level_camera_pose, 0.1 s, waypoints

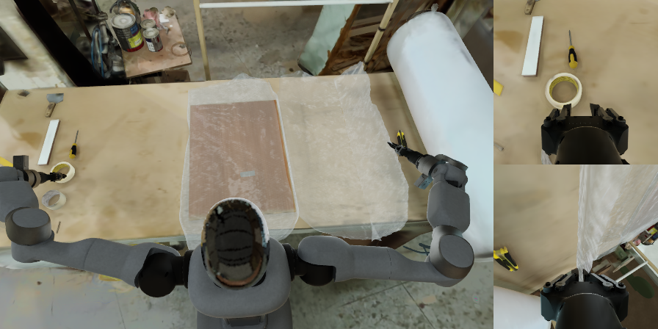R 629 1033 687, -30 50 81, -87 -50 -2, 9. L -831 1125 573, -3 86 50, 100 0 7, 39. Camera 1209, 0 87 49, 100 0 0
R657758422470550581413450498009 L292781393497586550600500507039

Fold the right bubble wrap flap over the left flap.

R655747421471550581412452498000 L292781393497586550600500507040
